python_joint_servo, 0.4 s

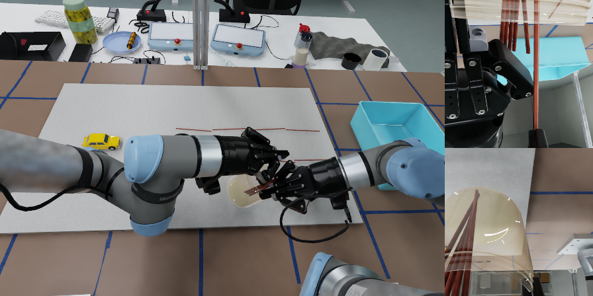R joints 60 -110 144 -82 -41 39, 289 -151 168, -1 87 -50, -100 -1 1, 4. L joints -121 -109 -130 33 51 -155, 336 -177 261, 28 -89 -35, 96 24 14, 2. Camera 4 2 711, 61 -9 -79, -5 -100 7
right.servo_j([1.053, -1.916, 2.511, -1.425, -0.713, 0.678])
right.gripper.move(0.004)
left.servo_j([-2.107, -1.897, -2.265, 0.580, 0.884, -2.702])
left.gripper.move(0.002)

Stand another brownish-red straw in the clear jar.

right.gripper.move(0.000)
left.servo_j([-2.035, -2.057, -2.362, 0.898, 0.788, -2.750])
left.gripper.move(0.000)
